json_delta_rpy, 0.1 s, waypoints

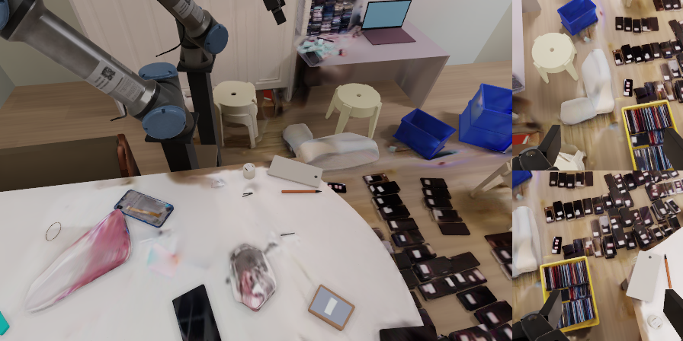R 367 -289 415, 47 1 -88, 0 -100 -1, 88. L 376 290 439, 51 2 -86, 1 -100 -2, 87. Camera 339 -1005 687, -3 65 -76, 100 5 0

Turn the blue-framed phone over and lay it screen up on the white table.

{"right": {"position": {"x": -20.6, "y": -63.9, "z": -35.3}}, "left": {"position": {"x": 26.2, "y": -57.0, "z": -26.4}, "rotation": {"roll": -9.6, "pitch": 1.2, "yaw": -1.6}}}
